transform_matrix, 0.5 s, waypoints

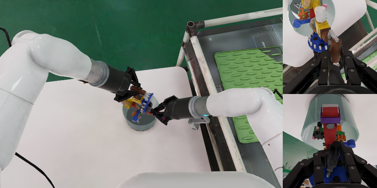R 529 -54 181, 21 51 -83, -91 41 2, 14. L 570 14 297, 20 -43 -88, 84 -38 39, 18. Camera 235 -3 1037, 40 1 -92, 2 -100 0
right matrix: -0.348 -0.913 0.211 0.529 -0.756 0.406 0.513 -0.054 -0.554 0.019 -0.832 0.181; gripper: 0.014
left matrix: 0.503 0.840 0.204 0.570 0.815 -0.383 -0.435 0.014 -0.287 0.385 -0.877 0.297; gripper: 0.018

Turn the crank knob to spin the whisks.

right matrix: -0.349 -0.912 0.216 0.515 -0.755 0.410 0.511 -0.050 -0.555 0.015 -0.832 0.191; gripper: 0.000
left matrix: 0.505 0.839 0.205 0.570 0.815 -0.384 -0.434 0.014 -0.285 0.387 -0.877 0.297; gripper: 0.000
